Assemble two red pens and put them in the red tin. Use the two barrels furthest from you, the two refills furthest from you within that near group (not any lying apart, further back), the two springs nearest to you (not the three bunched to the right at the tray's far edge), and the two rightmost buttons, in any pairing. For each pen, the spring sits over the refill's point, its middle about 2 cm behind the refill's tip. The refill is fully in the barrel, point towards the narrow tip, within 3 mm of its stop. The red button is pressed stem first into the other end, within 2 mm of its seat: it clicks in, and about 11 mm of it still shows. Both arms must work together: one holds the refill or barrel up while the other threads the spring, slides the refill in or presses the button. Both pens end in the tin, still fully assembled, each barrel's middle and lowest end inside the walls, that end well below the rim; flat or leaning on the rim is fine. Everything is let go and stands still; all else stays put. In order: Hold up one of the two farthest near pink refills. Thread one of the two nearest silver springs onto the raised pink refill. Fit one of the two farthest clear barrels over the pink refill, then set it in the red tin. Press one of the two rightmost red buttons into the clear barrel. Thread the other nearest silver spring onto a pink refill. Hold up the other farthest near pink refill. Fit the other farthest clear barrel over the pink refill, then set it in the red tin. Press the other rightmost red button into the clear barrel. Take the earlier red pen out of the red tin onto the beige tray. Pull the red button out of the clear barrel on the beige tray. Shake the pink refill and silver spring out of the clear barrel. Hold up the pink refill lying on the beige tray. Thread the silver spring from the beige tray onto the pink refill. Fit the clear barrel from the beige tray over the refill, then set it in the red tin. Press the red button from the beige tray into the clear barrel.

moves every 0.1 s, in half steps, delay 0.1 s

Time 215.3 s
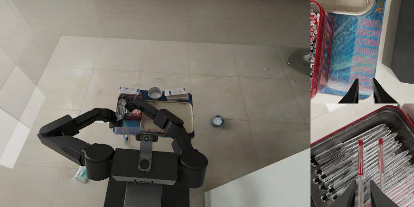C558 R445799428451581531554500584019e532746370 L441784383542591505511500401018e360717342

R497514492
R497516492
R495518492e494494502
R495520490e494494502
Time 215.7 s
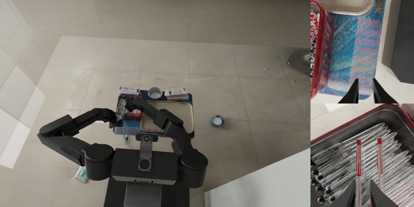C558 R444801428451581531554500584019e531745370 L441784383542591505511500401018e360717342

R500512496
hold
R500504498
R500504496
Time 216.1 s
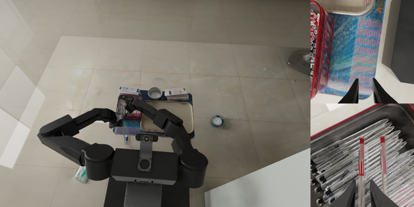C558 R444802428451582531553500585019e531745371 L441784383542591505511500401018e360717342

R500504496
R498504496
R500504496
R500504498
R500504498
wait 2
R500502498500500500495
R500502498500500500495
